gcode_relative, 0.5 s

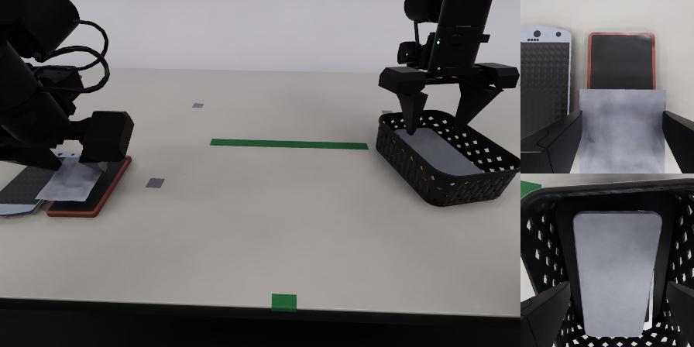R 355 -258 69, -14 -3 -99, 17 -99 0, 79. L 258 269 47, 41 1 -91, 0 -100 -1, 63. Camera -100 10 302, 81 1 -59, 2 -100 1

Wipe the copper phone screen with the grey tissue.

T1 G91 G1 X0.0 Y0.0 Z0.0 A0.0 B0.0 C0.0 S79.8
T2 G91 G1 X11.7 Y2.4 Z5.5 A0.0 B0.2 C0.0 S58.4
